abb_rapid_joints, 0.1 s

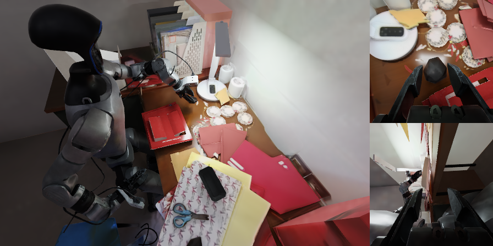R joints 41 -15 -10 14 66 38 73, 62 -164 7, 86 50 -8, -10 0 -100, 47. L joints -49 44 -24 -4 -89 70 42, 360 109 83, 60 -20 -77, -33 -94 -1, 45. Camera 150 -427 647, 18 57 -80, 95 -30 0
T_ROB_R: MoveAbsJ [41.5,-15.2,-10.1,14.3,65.6,37.8,73.1], vmax, fine, tool0;
T_ROB_R: g_MoveTo 46.8;
T_ROB_L: MoveAbsJ [-49.3,44.1,-23.7,-4.3,-88.8,69.6,42.0], vmax, fine, tool0;
T_ROB_L: g_MoveTo 45.4;

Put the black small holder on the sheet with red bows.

T_ROB_R: g_MoveTo 45.6;
T_ROB_L: MoveAbsJ [-52.5,42.2,-25.0,-6.3,-89.9,71.6,41.1], vmax, fine, tool0;
T_ROB_L: g_MoveTo 0.0;
